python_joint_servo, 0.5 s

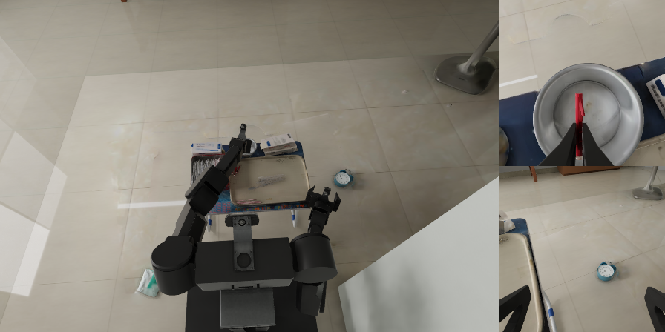R joints 10 4 -16 -110 -5 -11 28, 388 -371 86, 88 -38 -30, -40 -92 0, 99. L joints 58 6 -49 35 38 16 -48, 681 -3 73, 58 -14 -80, -25 -97 -1, 5. Camera -197 -27 1294, 52 0 -85, -4 -100 -2
right.servo_j([0.176, 0.077, -0.272, -1.913, -0.092, -0.185, 0.497])
right.gripper.move(0.099)
left.servo_j([1.007, 0.098, -0.859, 0.612, 0.669, 0.280, -0.830])
left.gripper.move(0.005)

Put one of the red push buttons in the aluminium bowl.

left.servo_j([1.018, 0.137, -0.856, 0.474, 0.685, 0.191, -0.736])
left.gripper.move(0.000)
